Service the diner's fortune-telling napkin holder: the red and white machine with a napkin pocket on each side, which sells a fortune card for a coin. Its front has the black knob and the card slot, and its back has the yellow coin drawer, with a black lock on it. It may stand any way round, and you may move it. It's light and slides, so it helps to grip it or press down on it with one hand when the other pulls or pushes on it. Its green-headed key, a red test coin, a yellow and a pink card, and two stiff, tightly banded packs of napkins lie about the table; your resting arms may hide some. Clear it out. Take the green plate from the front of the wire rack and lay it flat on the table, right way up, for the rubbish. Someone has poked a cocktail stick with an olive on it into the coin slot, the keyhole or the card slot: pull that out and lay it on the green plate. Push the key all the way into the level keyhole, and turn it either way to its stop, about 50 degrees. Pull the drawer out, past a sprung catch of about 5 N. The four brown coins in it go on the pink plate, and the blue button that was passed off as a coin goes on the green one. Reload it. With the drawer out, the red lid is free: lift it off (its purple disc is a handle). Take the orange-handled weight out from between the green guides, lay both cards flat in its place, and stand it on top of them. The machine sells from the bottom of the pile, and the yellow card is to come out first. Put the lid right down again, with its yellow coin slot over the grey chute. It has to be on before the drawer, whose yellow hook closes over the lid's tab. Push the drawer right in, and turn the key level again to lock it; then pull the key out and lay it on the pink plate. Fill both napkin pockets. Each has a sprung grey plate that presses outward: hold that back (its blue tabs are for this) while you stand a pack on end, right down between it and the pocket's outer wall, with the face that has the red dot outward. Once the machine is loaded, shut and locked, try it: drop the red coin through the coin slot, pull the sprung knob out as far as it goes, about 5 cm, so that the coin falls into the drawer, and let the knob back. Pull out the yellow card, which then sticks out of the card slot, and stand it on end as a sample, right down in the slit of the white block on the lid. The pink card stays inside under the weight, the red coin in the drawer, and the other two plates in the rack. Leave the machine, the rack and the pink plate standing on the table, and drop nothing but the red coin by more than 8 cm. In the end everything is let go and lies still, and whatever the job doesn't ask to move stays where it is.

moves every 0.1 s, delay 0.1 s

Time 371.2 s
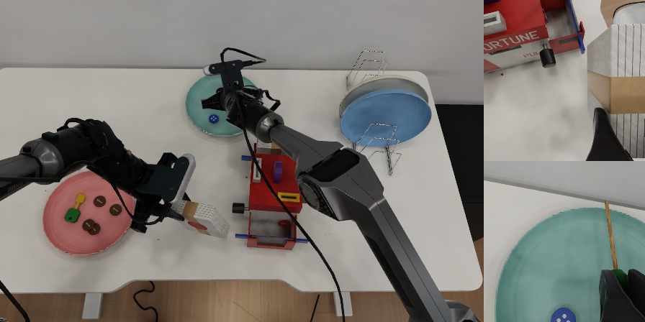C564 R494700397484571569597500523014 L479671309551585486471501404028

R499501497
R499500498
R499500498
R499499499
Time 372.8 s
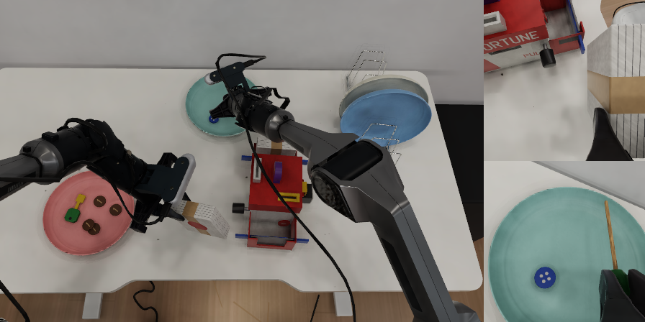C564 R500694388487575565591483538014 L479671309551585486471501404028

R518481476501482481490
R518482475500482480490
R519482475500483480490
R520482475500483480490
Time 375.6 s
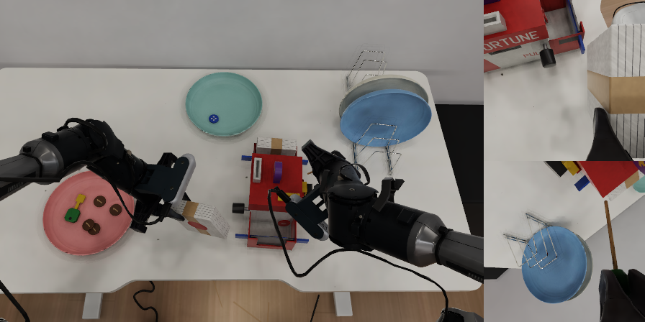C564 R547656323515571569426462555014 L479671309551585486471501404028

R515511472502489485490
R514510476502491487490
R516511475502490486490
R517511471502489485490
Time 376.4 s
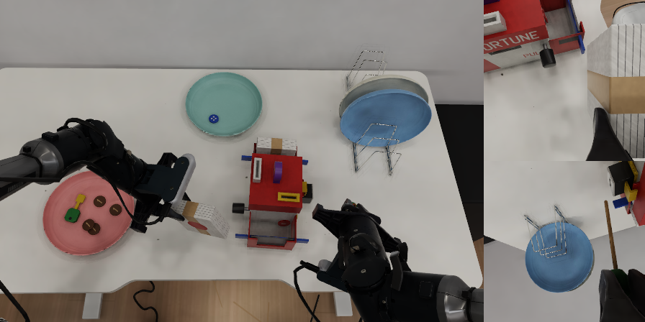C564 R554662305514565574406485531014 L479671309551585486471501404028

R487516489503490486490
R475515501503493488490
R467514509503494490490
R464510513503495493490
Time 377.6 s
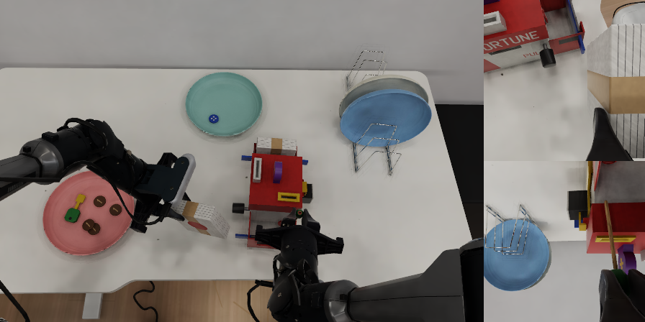C564 R532671308514560579401502516014 L479671309551585486471501404028

R497510504
R499512503
R499512503
R500510503
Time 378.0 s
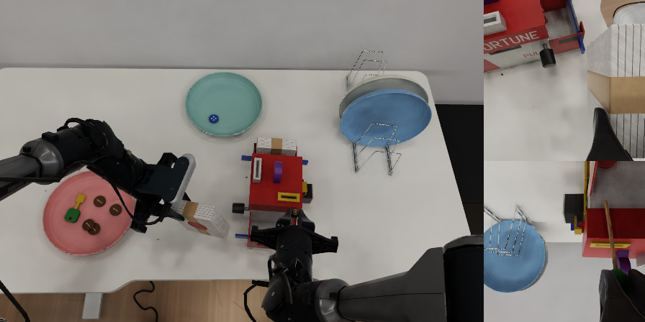C564 R531673308514560579401504515014 L479671309551585486471501404028

R500507503
R501505503
R501504503
R501504503
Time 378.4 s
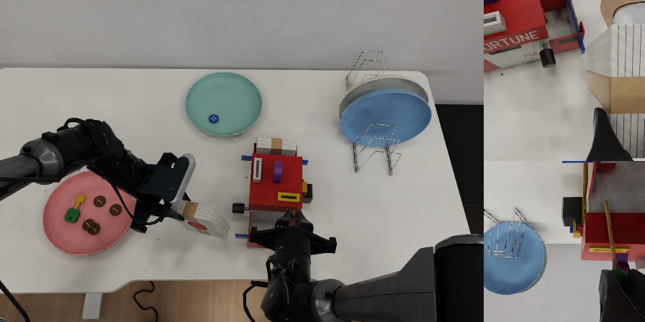C564 R530674308514560579401504515014 L479671309551585486471501404028

R501504503
R501503502
R500502502
hold
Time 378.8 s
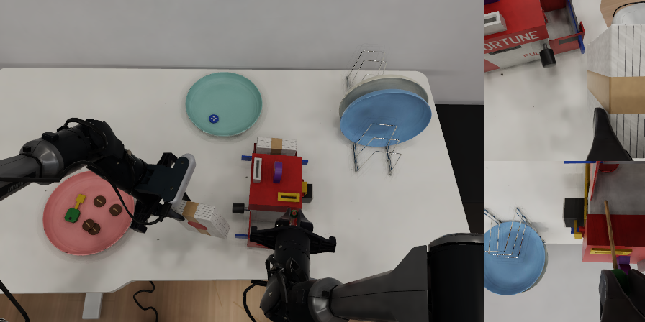C564 R531675309515560579401505515014 L479671309551585486471501404028

hold
hold
hold
R501505500
R502510501
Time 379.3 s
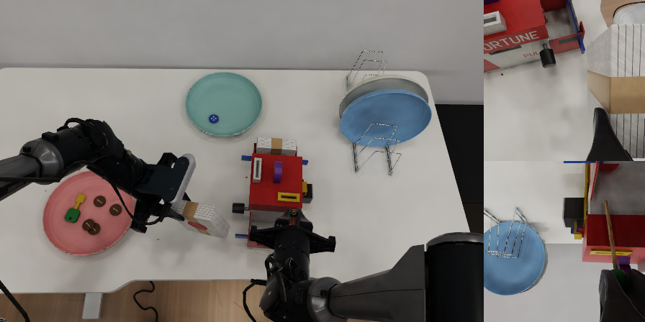C564 R531675309515559579401505515014 L479671309551585486471501404028

R503514502
R504515502
R505511501
R506510500
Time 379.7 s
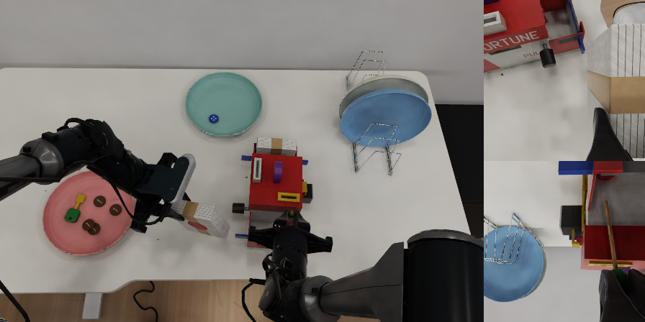C564 R530679310514559579401504515014 L479671309551585486471501404028

R506510500
R507511500
R506508499
R506507499
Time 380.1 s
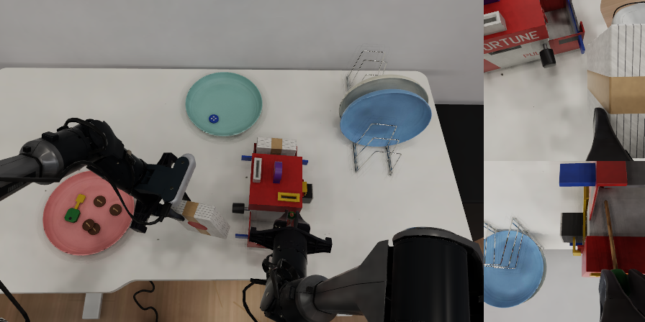C564 R531682311514559579401504515014 L479671309551585486471501404028

R506507500499500499490
R506509500
R506508500
R506506499
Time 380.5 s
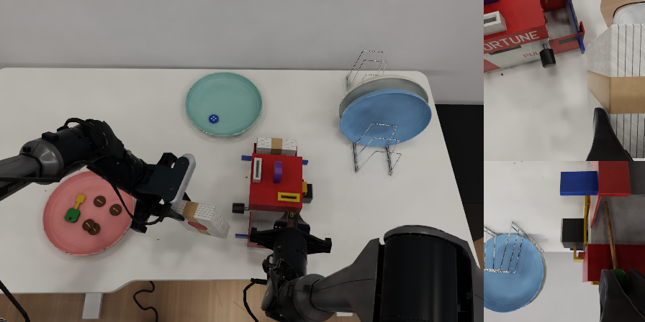C564 R531684311514560579401503515014 L479671309551585486471501404028

R506503499
R505502499
R505501499
R505501498
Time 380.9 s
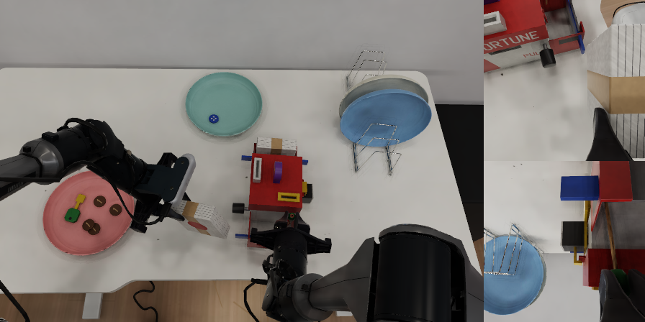C564 R531685311514560579401504515014 L479671309551585486471501404028

R505501498
R504501499
R503500499
hold
hold
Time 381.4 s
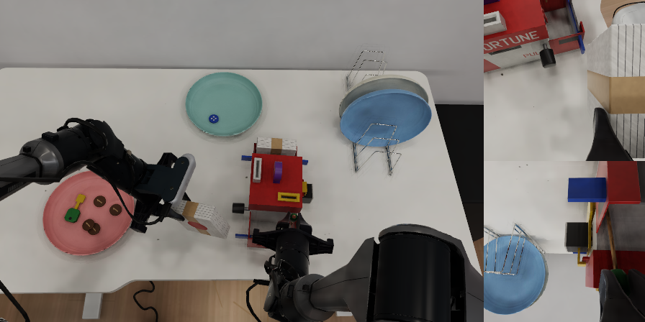C564 R532685311515560579401505515014 L479671309551585486471501404028

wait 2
R500502501
R500504501
R500507501500501501490
R501508501
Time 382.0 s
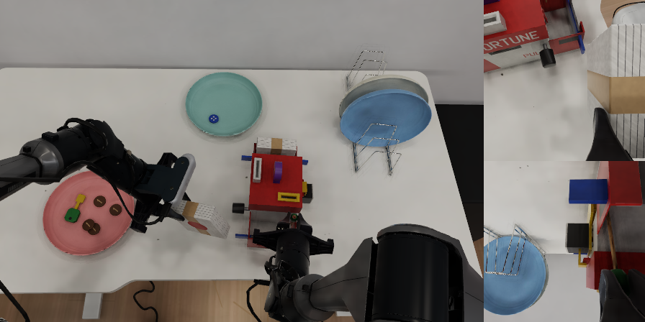C564 R532686311515560579401505515014 L479671309551585486471501404028

R501508502
R500508502500501500490
R500508502
R500508502500501501490
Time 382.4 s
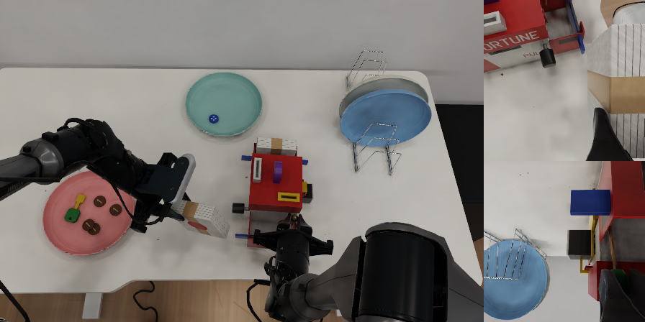C564 R533688311516560578401505516014 L479671309551585486471501404028

R499508502
R499508502501502501490
R499505502
R499502502
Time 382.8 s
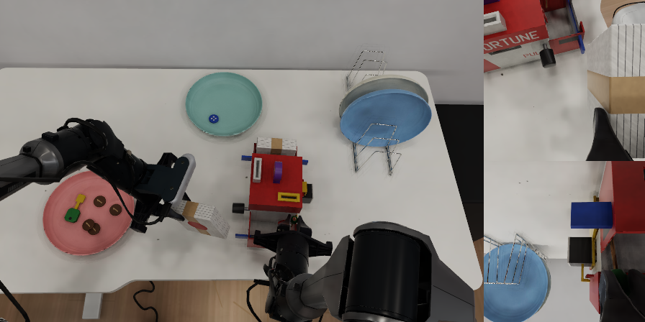C564 R533691311516560578402503517014 L479671309551585486471501404028

R499500502
R499500502
R499500502
R499500502
R499499502
R499499502
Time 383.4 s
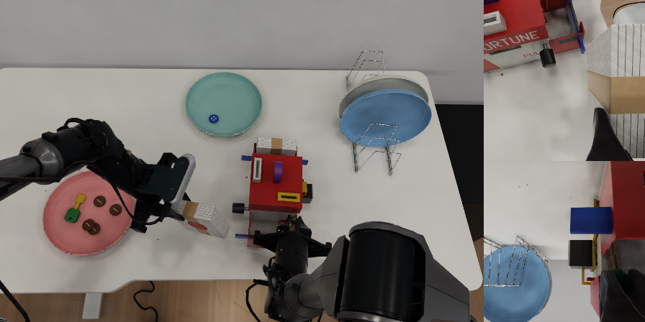C564 R533691311516560578402503518014 L479671309551585486471501404028

R499499501
hold
hold
hold
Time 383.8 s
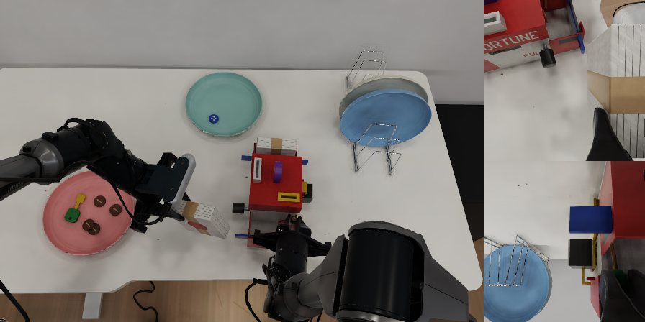C564 R533691312517560579402503518014 L479671309551585486471501404028

R500500501
R500500501
R500500502
R500500502499499499490
R500500503
R500500503
R500500502
R500500502
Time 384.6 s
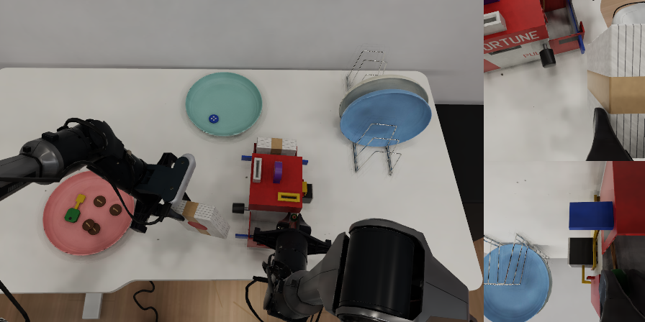C564 R533691313517559579402504518014 L479671309551585486471501404028

hold
hold
hold
hold
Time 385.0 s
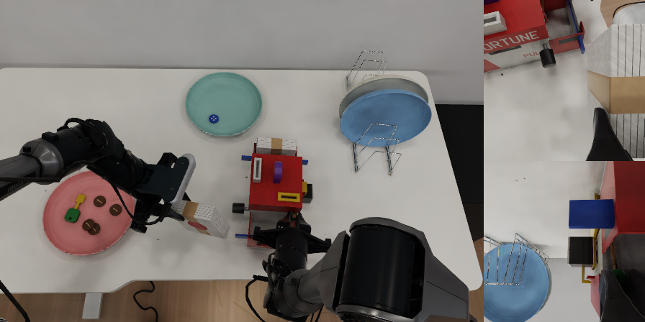C564 R533691313517559579402504518014 L479671309551585486471501404028

R499500499
R498500499
R497500499
R497500499
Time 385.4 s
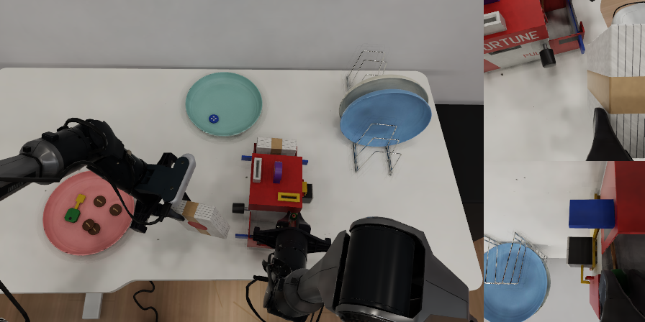C564 R533691313516560579402505517014 L479671309551585486471501404028

R497500499
R496500498
R496500498
R497500498
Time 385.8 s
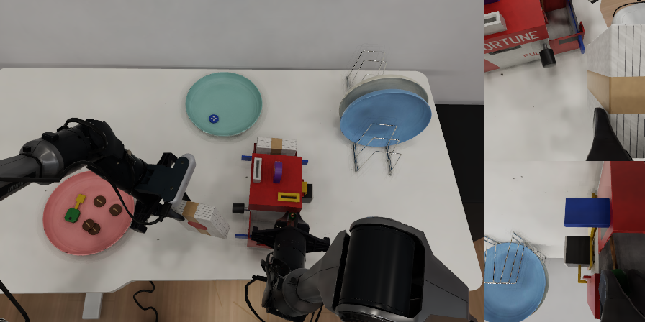C564 R532691313516560579402505517014 L479671309551585486471501404028

R497500498
R497500498
R496500498
R496501498
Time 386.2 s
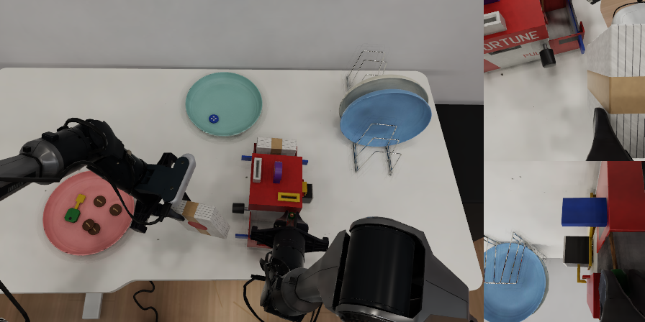C564 R532691313517560578402505518014 L479671309551585486471501404028

R497501498
R498501498
R498501498
R498501498
R499501498
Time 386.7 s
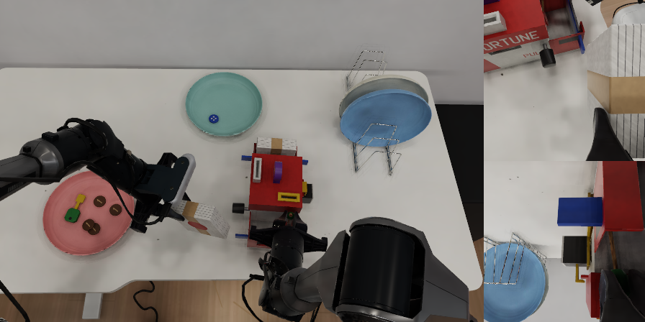C564 R531691313517560578402504518014 L479671309551585486471501404028

hold
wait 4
R499500500
hold
R498500500
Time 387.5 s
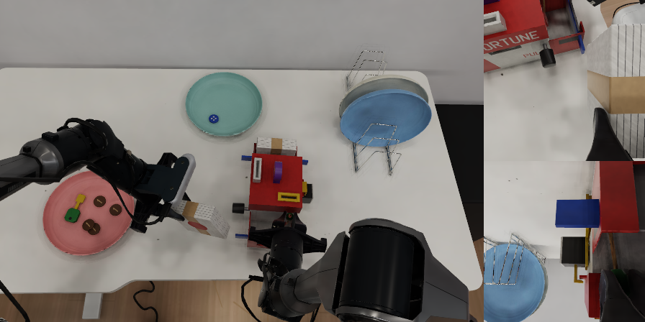C564 R531691313517560578402504518014 L479671309551585486471501404028

R497500501
R497501501
R497500501
R497500501
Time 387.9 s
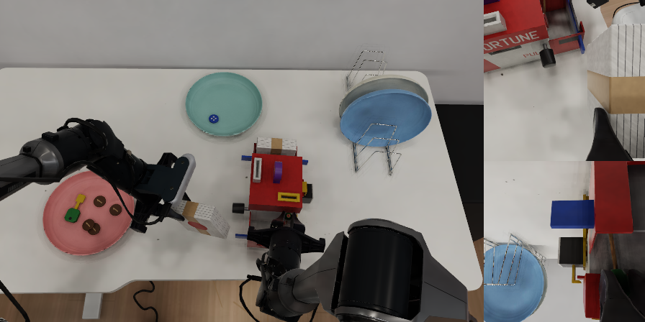C564 R530691313517560578402504518014 L479671309551585486471501404028

R497500501
R497500501
R497500501
hold
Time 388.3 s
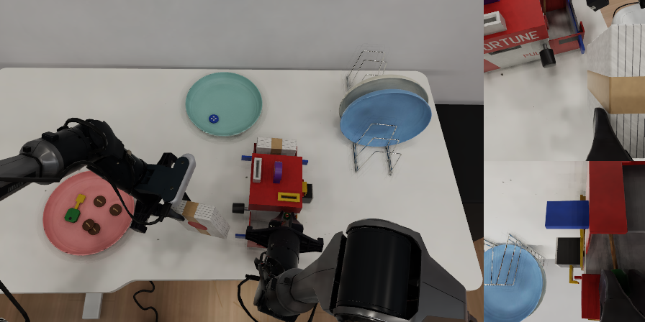C564 R530691313517560578402504518014 L479671309551585486471501404028

hold
hold
hold
hold
